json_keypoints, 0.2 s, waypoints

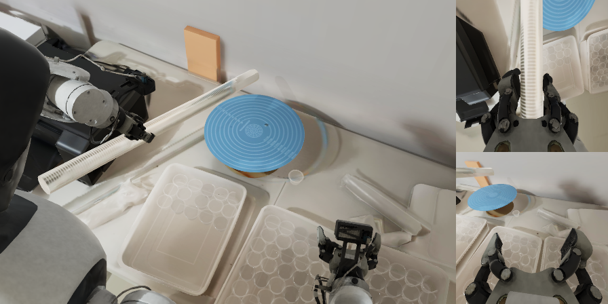R 439 -471 218, 94 24 -24, 24 -97 0, 120. L 455 65 277, 45 -21 -87, -29 -95 9, 40. Camera -66 -405 1108, 54 25 -81, 41 -91 0
{"right": {"points": [325.9, -499.6, 247.1, 421.8, -403.4, 217.9, 455.8, -539.4, 217.6]}, "left": {"points": [401.0, 90.5, 381.0, 446.3, 36.3, 279.4, 463.5, 93.7, 274.3]}}

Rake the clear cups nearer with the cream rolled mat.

{"right": {"points": [325.8, -499.0, 247.9, 421.9, -402.9, 218.8, 455.6, -539.0, 218.4]}, "left": {"points": [428.2, 124.3, 377.3, 479.7, 100.3, 271.1, 484.0, 119.8, 270.7]}}
